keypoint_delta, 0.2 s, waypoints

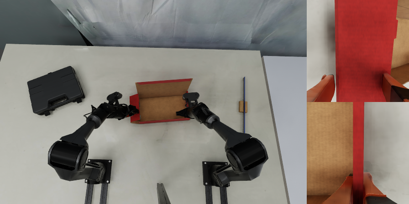R 196 927 238, -1 97 23, 100 -1 8, 8. L -110 888 225, 58 80 16, 79 -60 11, 60. Camera 971, 0 95 31, 100 0 0

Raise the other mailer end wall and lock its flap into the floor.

R505509496511502496495502493 L533503506492508496497499496
